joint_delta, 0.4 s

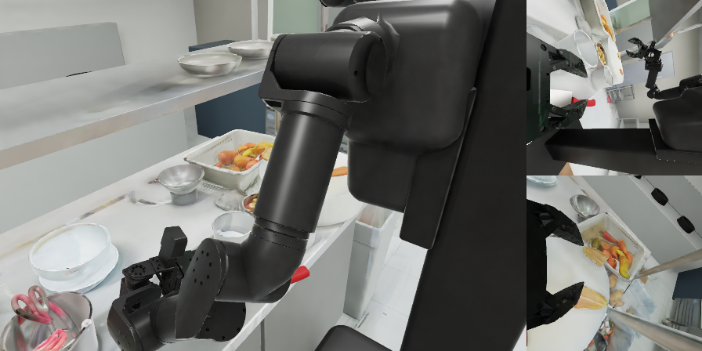R joints 18 -34 -11 -132 -105 30 -69, 404 -307 195, 60 -4 -80, -54 -75 -37, 86. L joints 0 36 -17 -60 29 -53 -102, 214 191 106, -25 -94 -23, -94 29 -17, 56. Camera -227 663 685, 54 -69 -48, -79 -61 -1

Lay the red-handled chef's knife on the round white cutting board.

R358575663556661450366501 L458590381370377607605500
